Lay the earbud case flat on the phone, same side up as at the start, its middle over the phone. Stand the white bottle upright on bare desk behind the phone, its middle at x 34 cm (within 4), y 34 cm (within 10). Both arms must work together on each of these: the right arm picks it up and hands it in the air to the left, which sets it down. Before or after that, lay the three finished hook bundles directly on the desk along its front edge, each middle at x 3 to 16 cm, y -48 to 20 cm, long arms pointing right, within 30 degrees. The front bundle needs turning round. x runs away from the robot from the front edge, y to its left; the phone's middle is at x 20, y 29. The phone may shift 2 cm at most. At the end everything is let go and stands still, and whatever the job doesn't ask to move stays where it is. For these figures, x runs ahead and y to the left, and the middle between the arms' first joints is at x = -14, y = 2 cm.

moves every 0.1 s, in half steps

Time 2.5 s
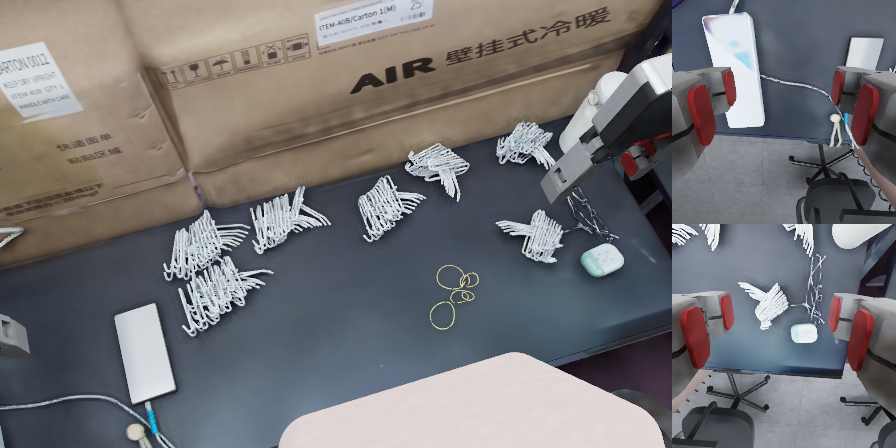C566 R590681346496600503596503529105e620629328 L388681285500600498595501532104e375627257

Re500500500
R498502499500504500500e500500500
R499506498499512498500e500502500 L499502496
R503508497497516495500e498502499
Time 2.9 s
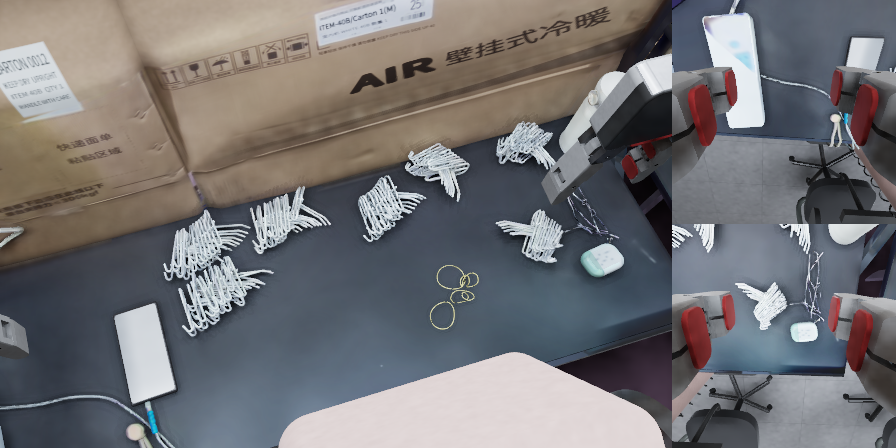C566 R591682346498600503597501524105e620629328 L388681285500600498595501532105e375627257

R506512495497520495500e498504499
R506516493499524496500e501508498
R507518492498528493500e498508499
R509520492498532491500e498506499
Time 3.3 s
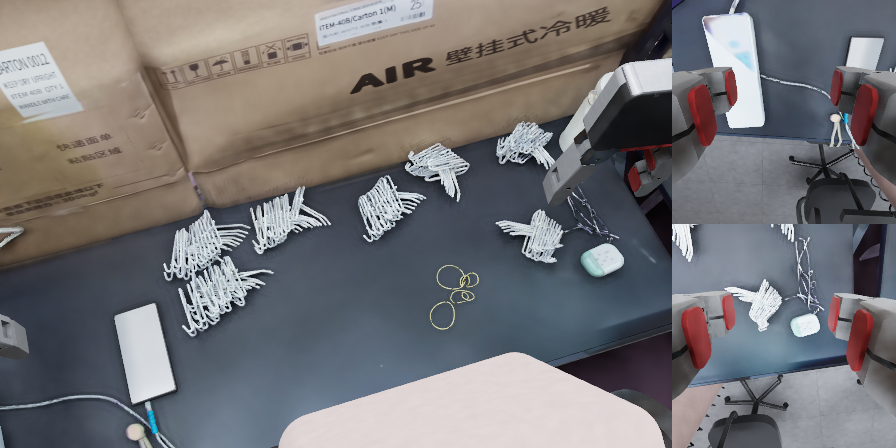C566 R592685345502600501600498507105e620630328 L388681285500600498595501532105e375627257

R509520490498534491500e498508499
R510522488499536489500e496508499
R512524489501538488500e498510499
R512526489503540488500e499512498
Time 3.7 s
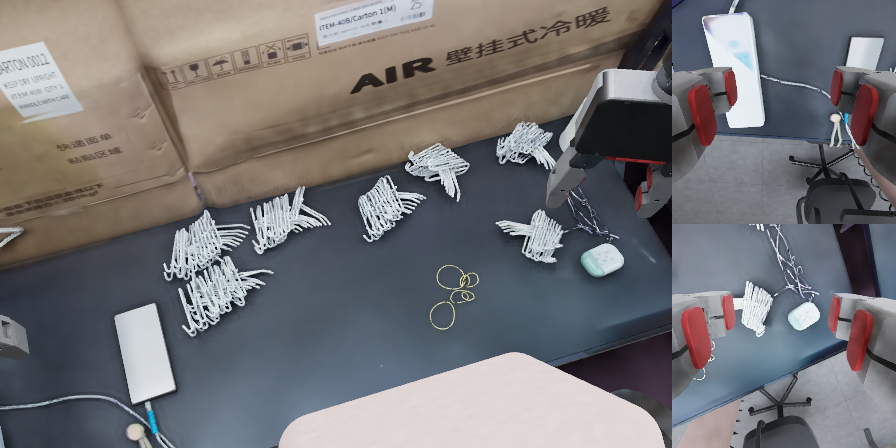C566 R595690342512599499596489476105e619632327 L388681285500600498595501532105e375627257

R512526487503542488500e499512498
R515526485503542488500e497512497
R515528485504542487500e497512497
R513528485506542487500e497512497
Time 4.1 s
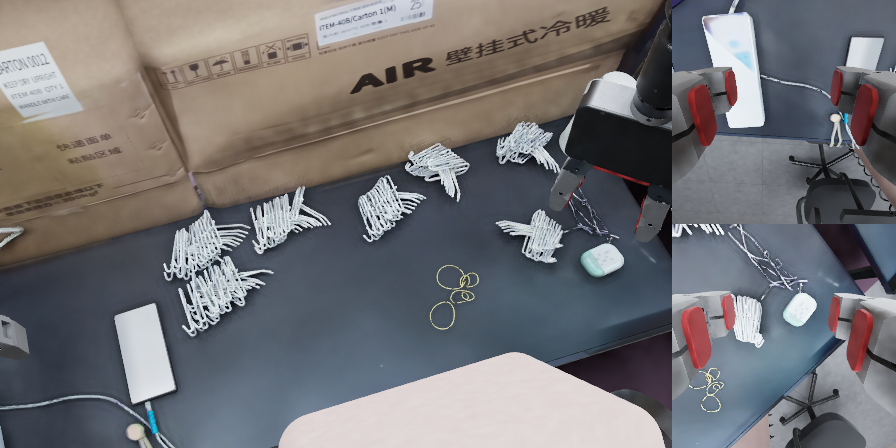C566 R598695340519598498585482450105e618635327 L388681285500600498595501532105e375627257

R513526485508542488500e497512497
R513526485508540488500e497512497
R513526485510540488500e497512497
R513524485512538489500e497512497
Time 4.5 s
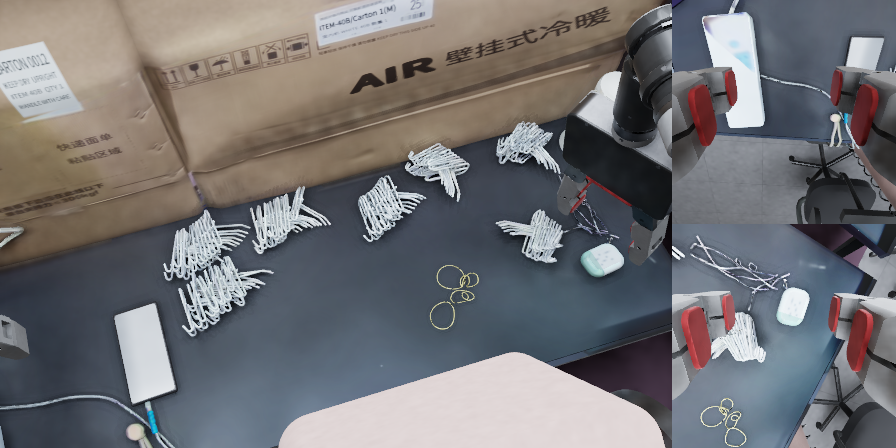C566 R601701336529596497559480422105e618638326 L388681285500600498595501532105e375627257

R513522483510536488500e495512496
R511522484510534488500e495512496
R510522486511532491500e497510497
R510520486511530491500e499510496
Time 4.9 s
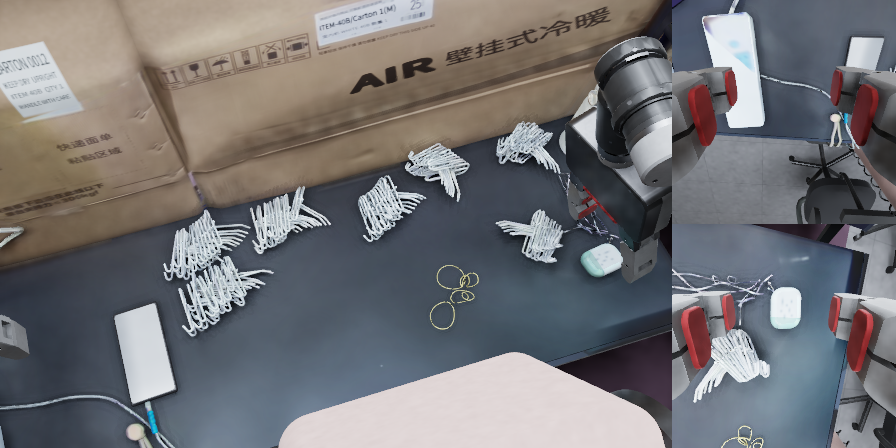C566 R604706333535593497536483408105e617640325 L388681285500600498595501532105e375627257

R510516486511528491500e497510497
R508514488510524493500e497510497
R505514489508520494500e499508498
R505512491507516496500e499506498
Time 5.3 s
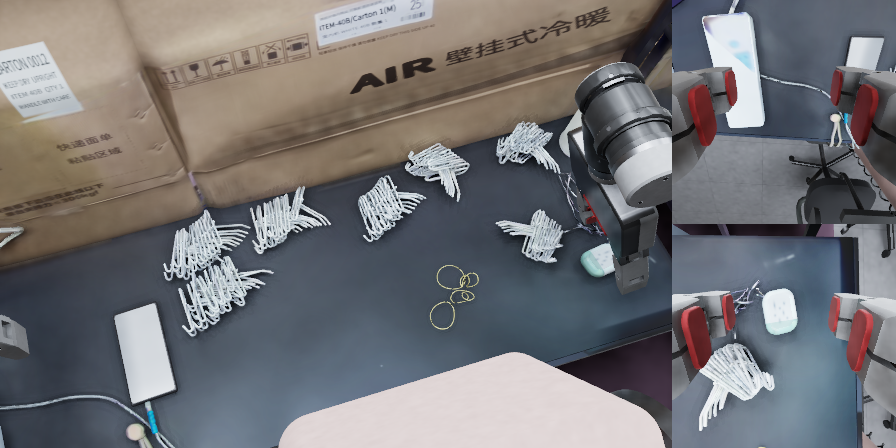C566 R606709331540592497519489402105e616642324 L388681285500600498595501532105e375627257

R504508493507514498500e499504498
R502506494505510497500e498504499
R501504498502506499500e498500499
Re500500500
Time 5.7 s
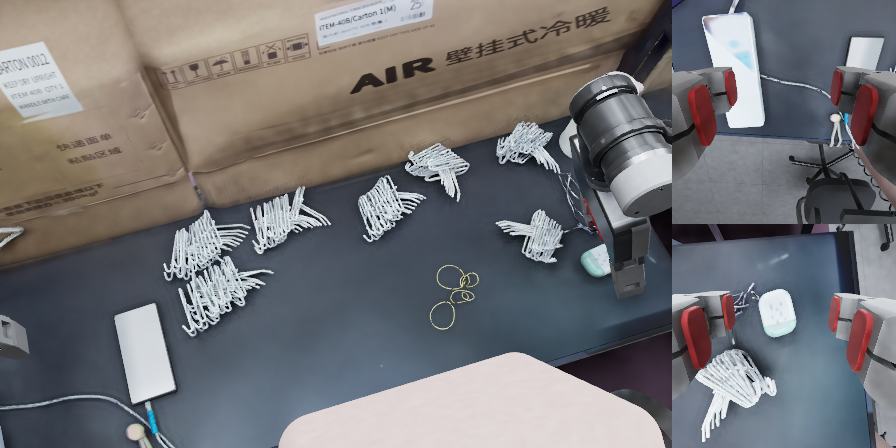C566 R606710330541591498513491401105e616643324 L388681285500600498595501532105e375627257

hold
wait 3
R498500501502506501500e498500499
R496498505505522504500e501502498
R497498512509544505500e503506497
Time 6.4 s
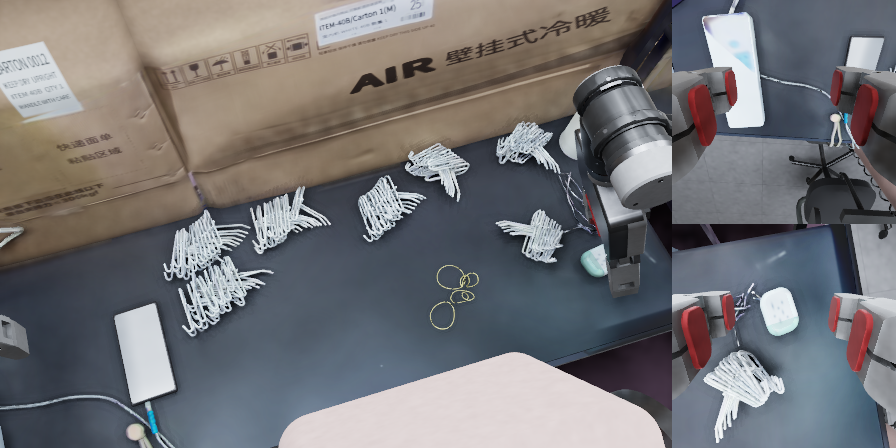C566 R606710331539592495501495400105e617643324 L388681285500600498595501532105e375627257

R498498514513562506500e504508493
R500498513512574508500e507510492
R502500507510584507500e509512490
R504504501508588507500e508514488
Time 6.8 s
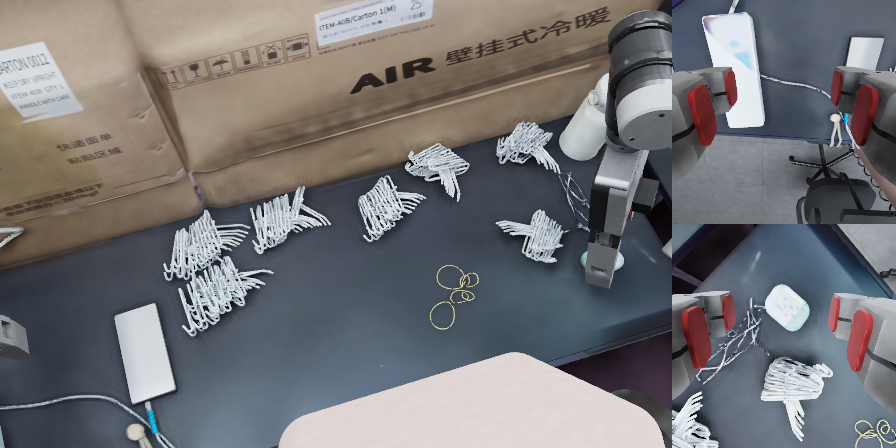C566 R606710333529594484446502416106e618645322 L388681285500600498595501532105e375627257

R504506493505584506500e506516487
R504506487499578504500e504514487
R503506484496568501500e501512490
R502506486496550501500e500510492
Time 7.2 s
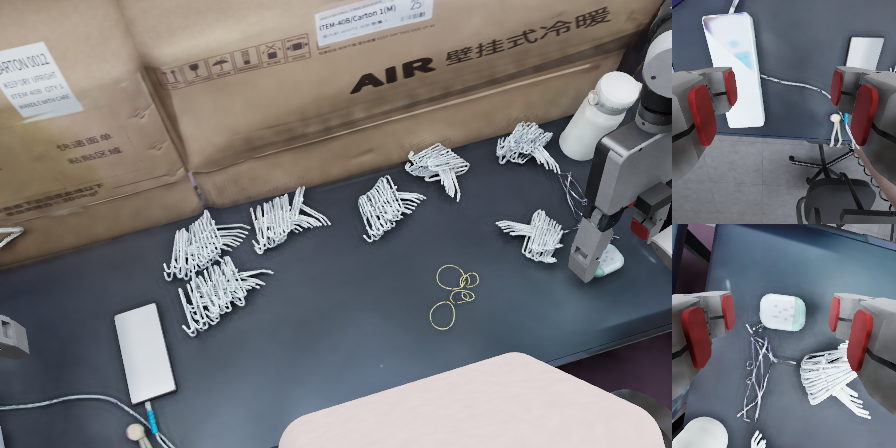C566 R607711331515595472410501456106e619648320 L388681285500600498595501532105e375627257

R501504490498530501500e502506494
R499500496498512499500e501502498
hold
hold
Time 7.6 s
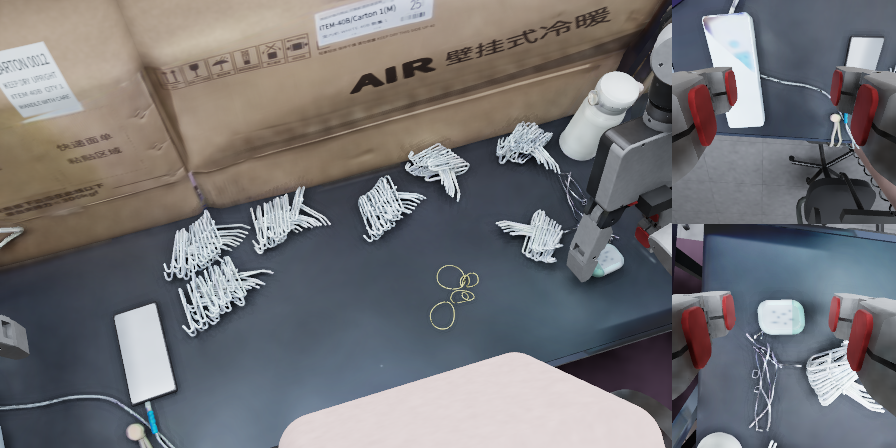C566 R608711330512594469407501464106e619649319 L388681285500600498595501532105e375627257

hold
hold
R500502500499500502473
R500504500500500500473
R499506502502500501511
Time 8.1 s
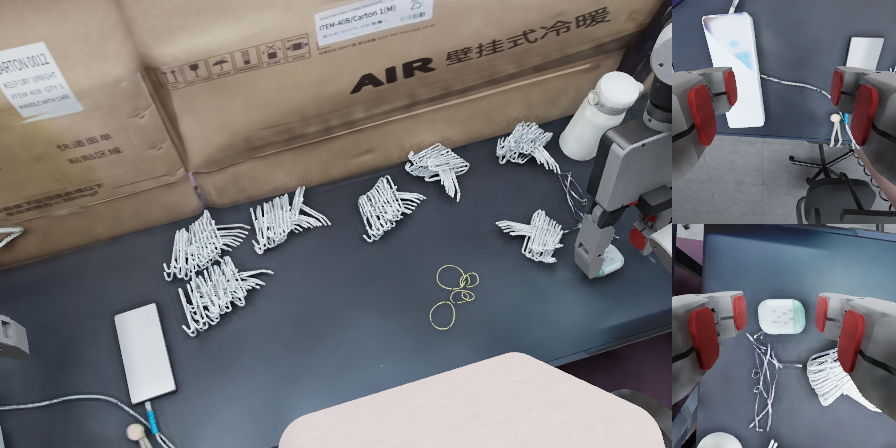C566 R608712330512594469407500464080e619649319 L388681285500600498595501532105e375627257

R500506500e527490501
R500506500e532486505
R504504499
R502504501
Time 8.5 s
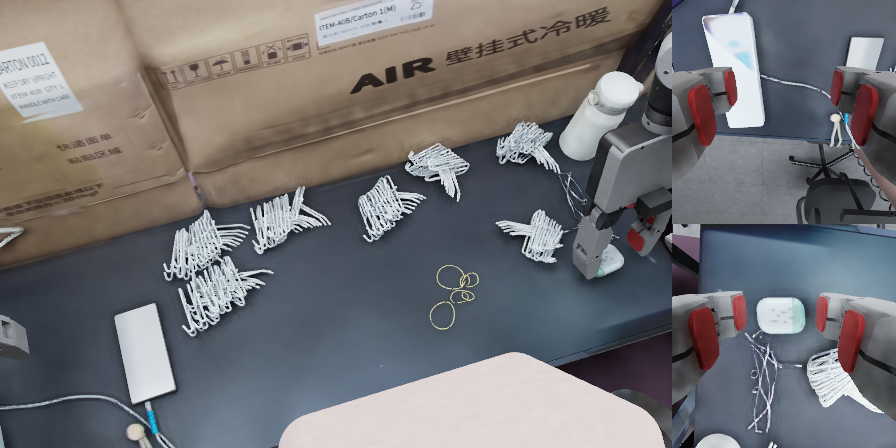C566 R608713330512595470407500464081e623648319 L388681285500600498595501532105e375627257

R500504500
Re518488503
R500504500e522486504
R504504501
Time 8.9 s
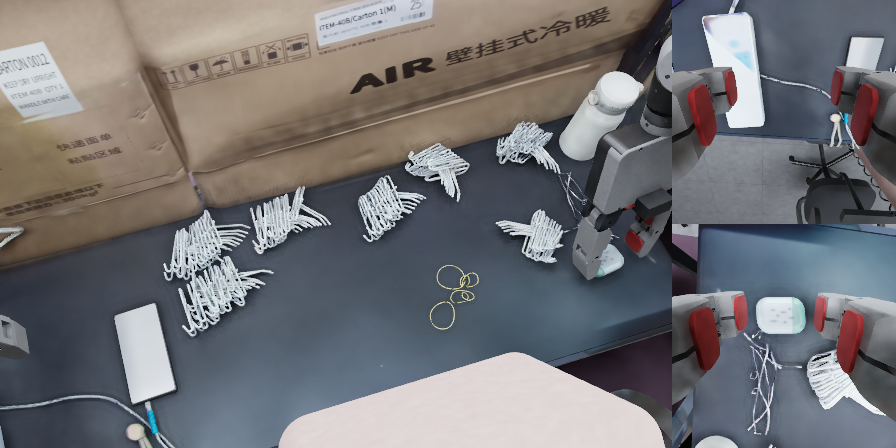C566 R607714330512595470407500464080e626646319 L388681285500600498595501532105e375627257

R502504501
R500504500
R500506500
R500506500e514492502
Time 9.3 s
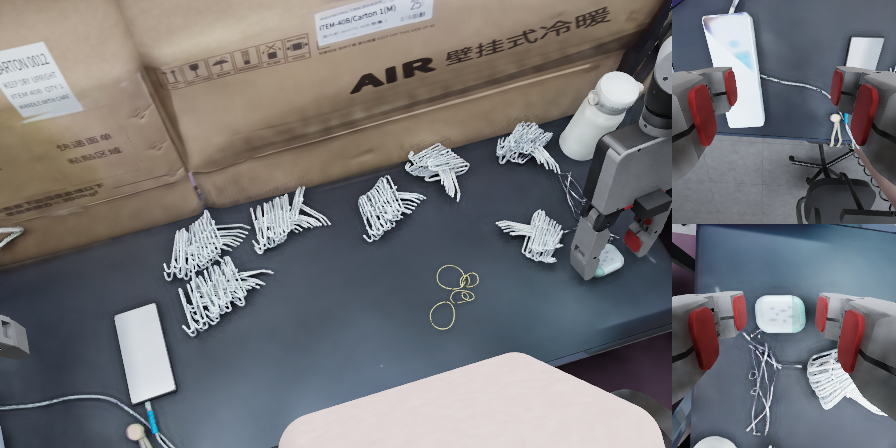C566 R607715330512595470407500464079e626646319 L388681285500600498595501532105e375627257

R500506500e516490503
R504504501
hold
R500502500
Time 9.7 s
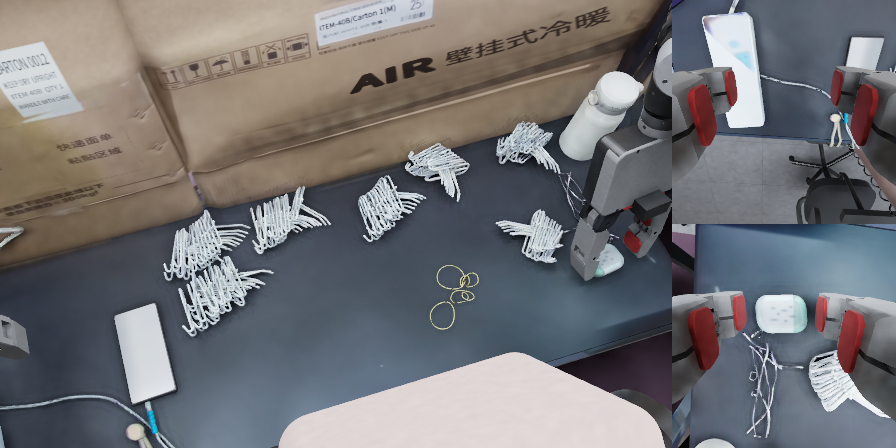C566 R608715330512595470407500464080e628645319 L388681285500600498595501532105e375627257

R500504500
R500506500
R500506500
R500506500500498500500
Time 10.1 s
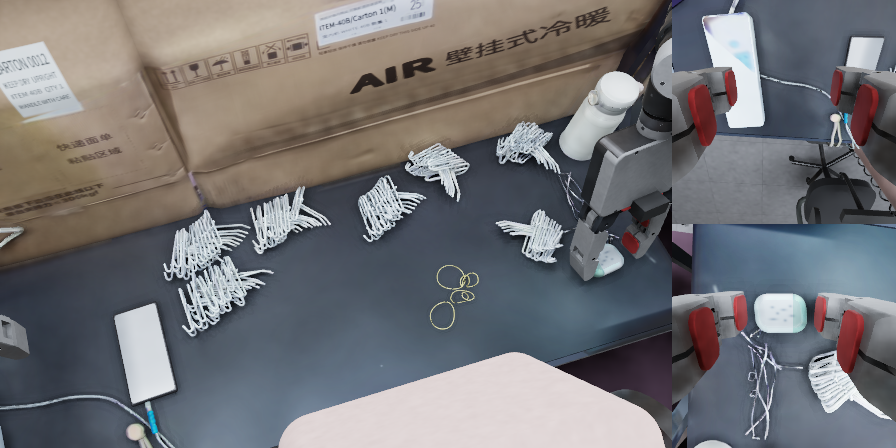C566 R607716330512595470407500464078e628645319 L388681285500600498595501532105e375627257

R500506500
R500504500
R500504500
R499504502
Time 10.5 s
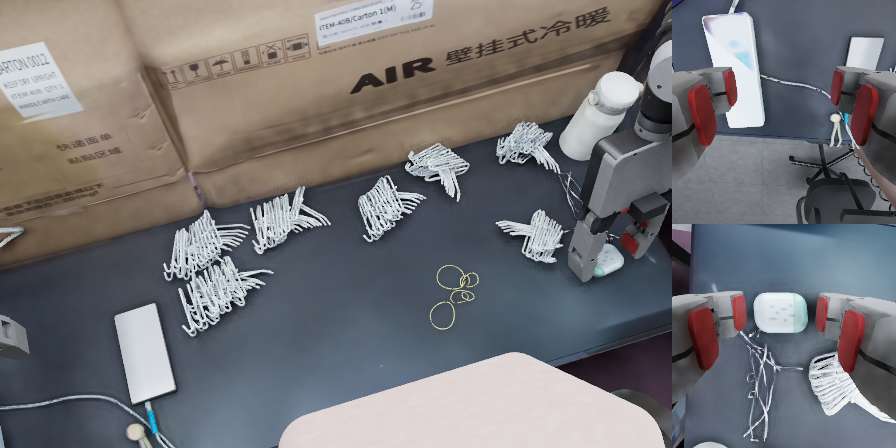C566 R607717330512595470407500463081e628646319 L388681285500600498595501532105e375627257

R500506500
R500506500
R500506500
R500504500
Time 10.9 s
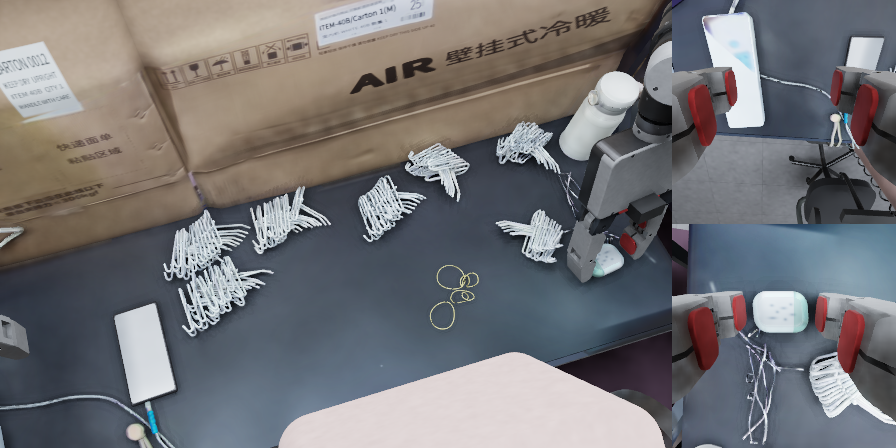C566 R607718330512595470407500463080e628646319 L388681285500600498595501532105e375627257

R500502500500500500485
R500502500500500500484
R500504500
hold
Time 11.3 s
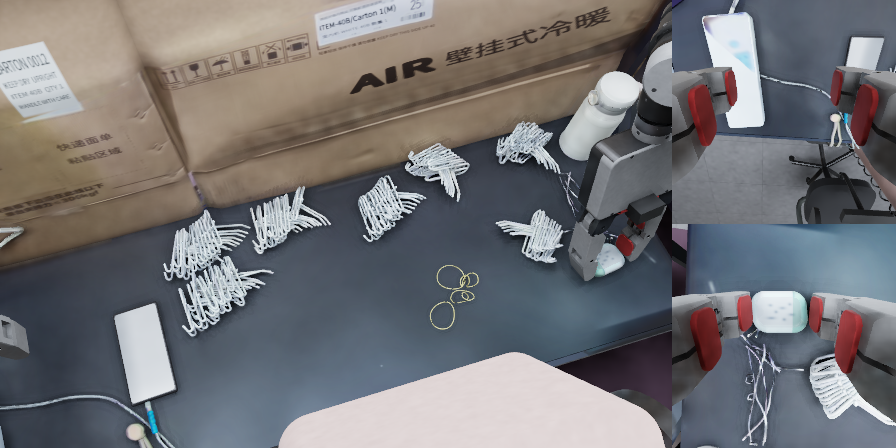C566 R607719330512595470407500463064e628646319 L388681285500600498595501532105e375627257

hold
R500502500
R500504500
hold
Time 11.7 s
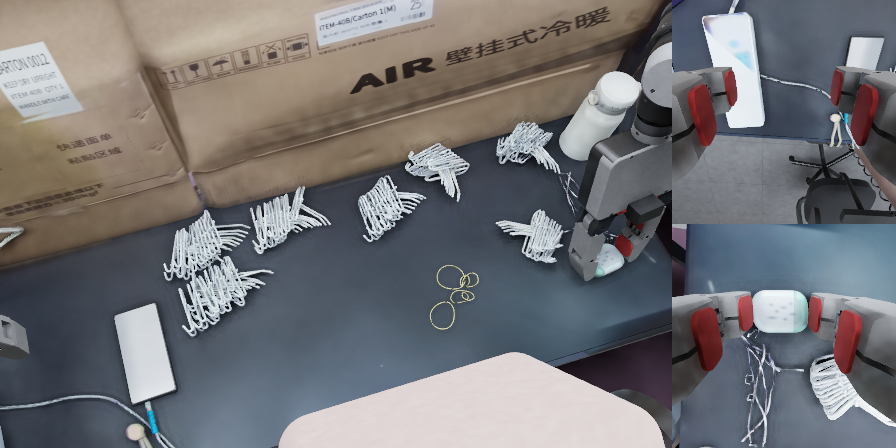C566 R607719330512595470407500463064e628646319 L388681285500600498595501532105e375627257

hold
R500502500
R500504500
hold
R500502500
R500504500
hold
R500500500
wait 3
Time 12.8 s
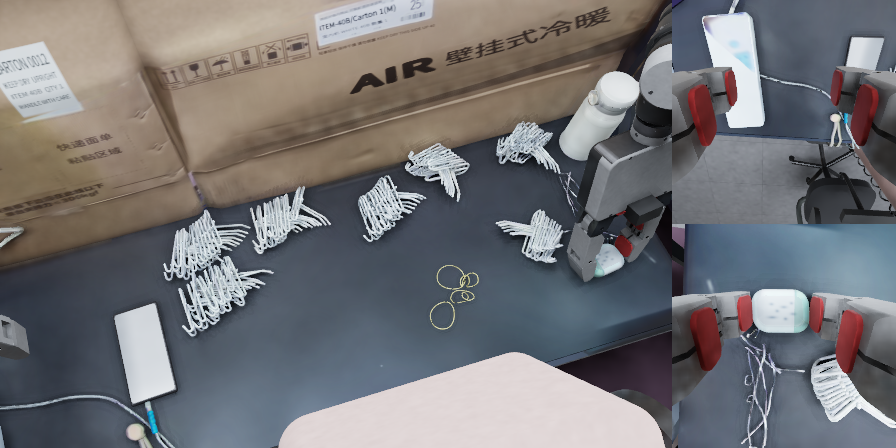C566 R607720330512595470407500463064e628647318 L388681285500600498595501532105e375627257

R500500500500500500492
R500500500500500500492
R500500500500500500506
hold
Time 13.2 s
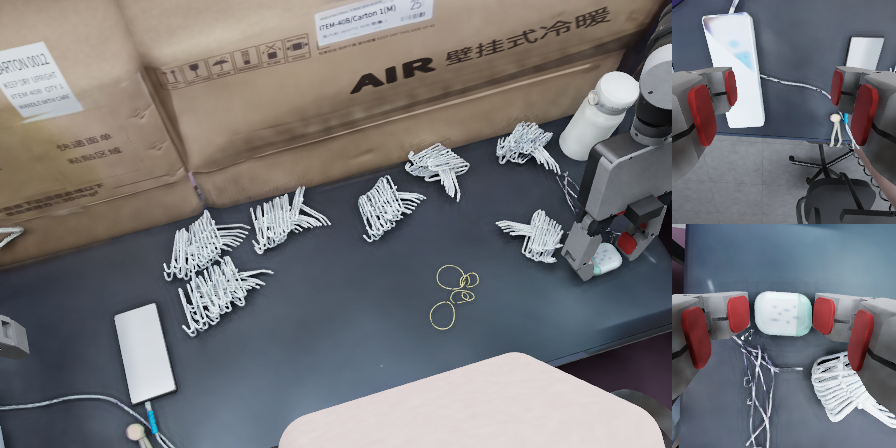C566 R607720330512595470407500463055e628647318 L388681285500600498595501532105e375627257

hold
hold
R500500500500500500506
hold
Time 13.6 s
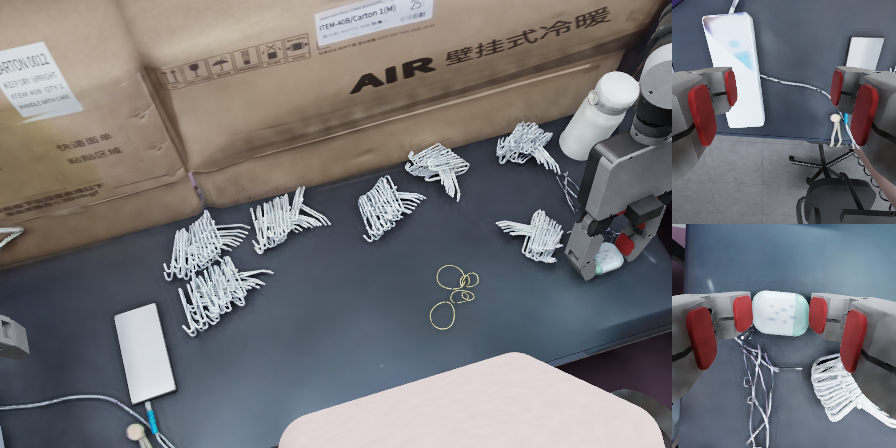C566 R607720330512595470407500463055e628647318 L388681285500600498595501532105e375627257

R500500500500500500505
hold
hold
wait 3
R498470508
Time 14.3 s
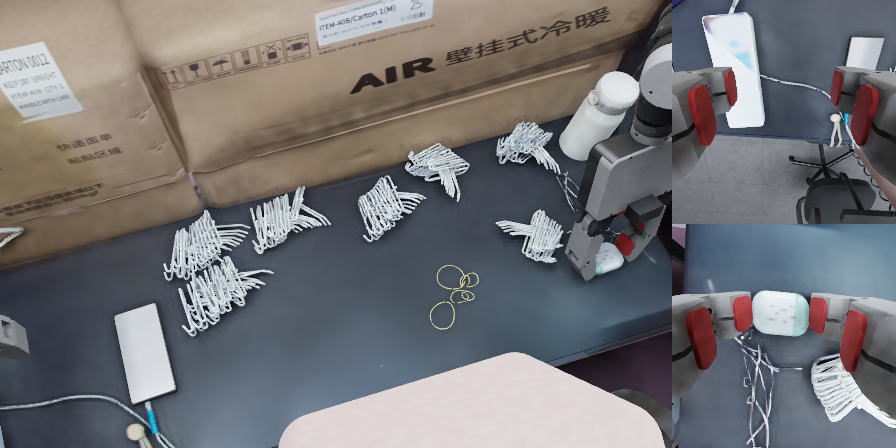C566 R608719330512595470407500463056e628646319 L388681285500600498595501532105e375627257

R496440515
R491430522
R491430522
R494428521
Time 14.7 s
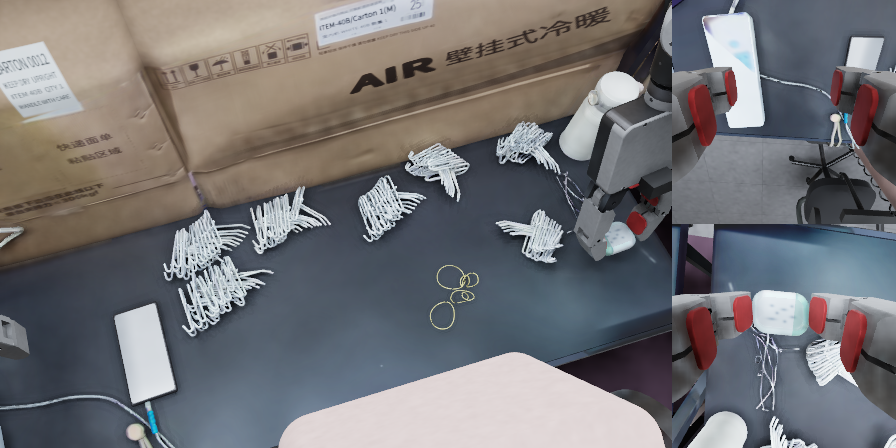C566 R607707334512595470407501463056e625639324 L388681285500600498595501532105e375627257

R494428521
R494458513e502458515
R496488505e509480505
hold
